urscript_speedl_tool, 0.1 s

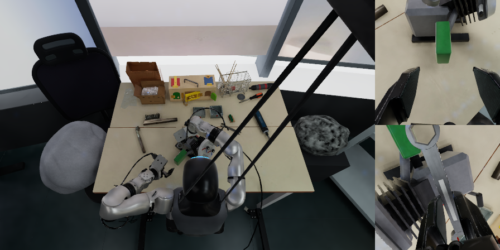R -2 895 488, -20 97 15, -74 -25 63, 14. L -105 909 337, 51 61 61, 76 1 -65, 63. Camera 1061, -1 85 53, 100 1 0

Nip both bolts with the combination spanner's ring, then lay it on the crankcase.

speedl(in_tool([-0.019, 0.005, 0.044, -0.08, -0.01, 0.06]), a=5) # right
rq_move(255) # right
speedl(in_tool([0.000, 0.000, 0.000, 0.01, -0.01, -0.06]), a=5) # left
rq_move(52) # left
